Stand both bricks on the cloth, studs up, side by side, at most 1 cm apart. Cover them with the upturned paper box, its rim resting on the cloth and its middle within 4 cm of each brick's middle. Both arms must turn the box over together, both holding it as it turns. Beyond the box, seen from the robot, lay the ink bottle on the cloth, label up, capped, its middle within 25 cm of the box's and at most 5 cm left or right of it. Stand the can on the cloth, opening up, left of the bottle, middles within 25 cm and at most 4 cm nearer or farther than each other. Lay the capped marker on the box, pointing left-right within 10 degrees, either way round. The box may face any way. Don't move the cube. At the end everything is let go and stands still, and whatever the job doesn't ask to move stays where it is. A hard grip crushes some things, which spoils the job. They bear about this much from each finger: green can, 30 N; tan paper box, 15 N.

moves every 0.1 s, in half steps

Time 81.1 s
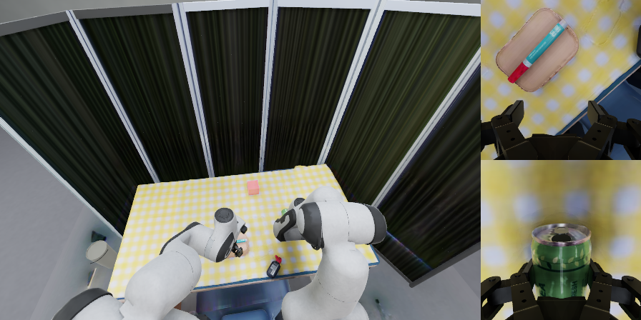C546 R564782383499599516400500496054e565630312 L482749339500600500578500438076e441620251

R501492496 L497500492498490500500
R501492496 L497500492498490500500
R501492496 L497500492500492500500
R501492496 L499498494
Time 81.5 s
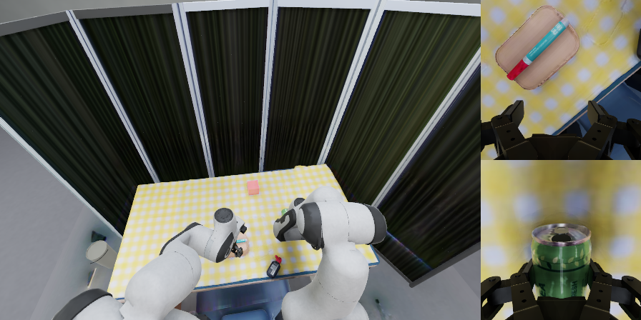C546 R564782383499599516400500496054e565630312 L482749338500600499581499441076e441620250

R501472496 L499498496
R501454496
R499436492
R499428490
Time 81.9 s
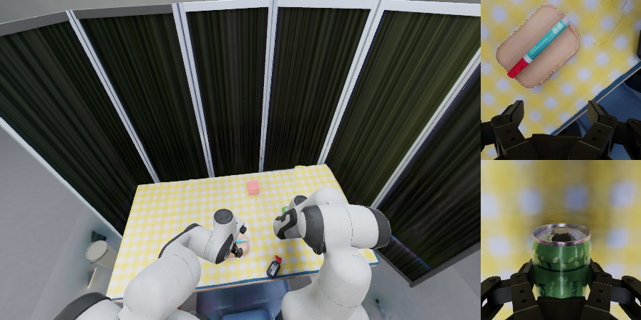C546 R564777385500599517400500496054e564627308 L482749337500600500581500442076e441620249

R500430486
R500442484
R498460482
R498472482
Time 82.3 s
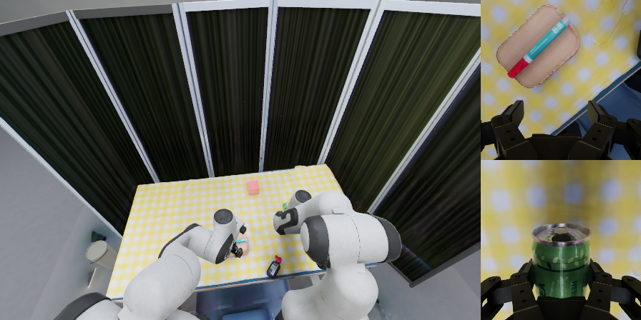C546 R564768385500599517400501497054e563624299 L482749337500600500581500442076e441620249

R498480482
R498484484
R500484484
R500482486
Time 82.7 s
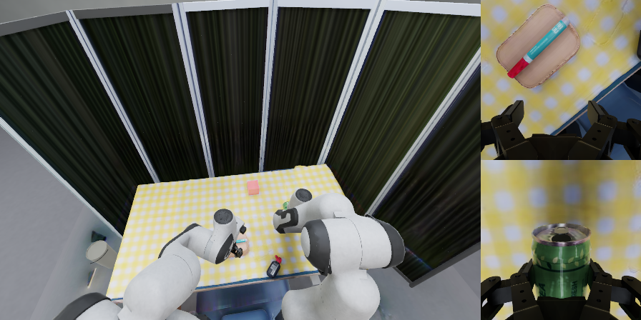C546 R564765385501599517400501498054e563622296 L482749337500600500581500442076e441620249

R500480486
R498484486
R498488486
R498494486
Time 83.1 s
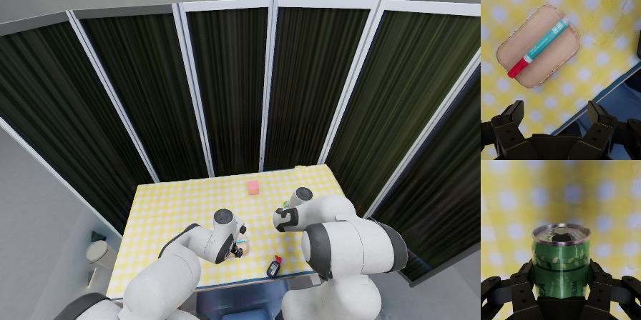C546 R564763385501599517400501498054e562622294 L482749337500600500581500442076e441620249

R498500486
R498502486
R498502486
R498502488
